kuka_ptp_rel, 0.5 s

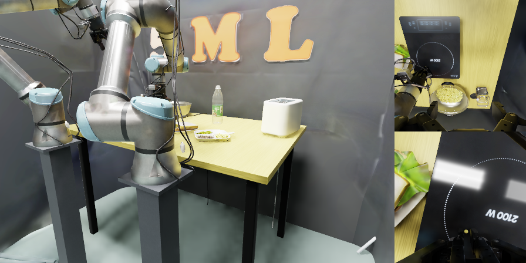R joints 119 -56 83 -117 -90 16, 533 148 73, 0 0 -100, -24 97 0, 15. L joints 73 -126 111 -104 -83 -16, 381 361 424, 49 -2 -87, -1 100 -3, 88. Camera -479 -763 311, 81 52 -25, 54 -84 0

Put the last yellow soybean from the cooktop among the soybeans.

R: PTP_REL {A1 0.04, A2 0.18, A3 0.46, A4 -0.64, A5 0.00, A6 0.04}
R: GRIP(14.5)
